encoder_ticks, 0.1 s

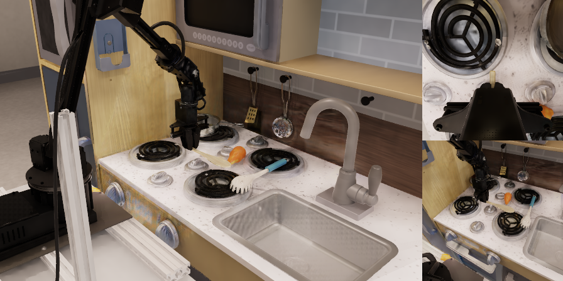R joints 15 23 15 0 51 -74, 326 79 44, -1 -2 -100, 100 -4 -1, 7. Camera -230 -621 440, 61 69 -40, 75 -66 0
2213,2305,2223,2048,2624,1209,7

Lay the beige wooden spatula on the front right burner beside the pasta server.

2179,2236,2317,2054,2588,1209,0
